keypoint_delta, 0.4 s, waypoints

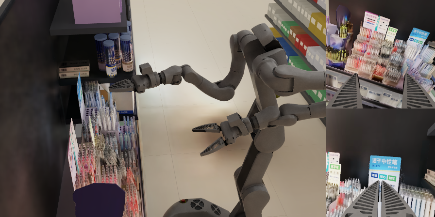R -245 973 1588, -91 0 -40, -40 -6 91, 5. L 154 1083 1324, -94 32 -12, -21 -28 94, 119. Camera 1385, 0 56 83, 100 0 0

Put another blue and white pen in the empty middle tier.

R490595503497501505501501497
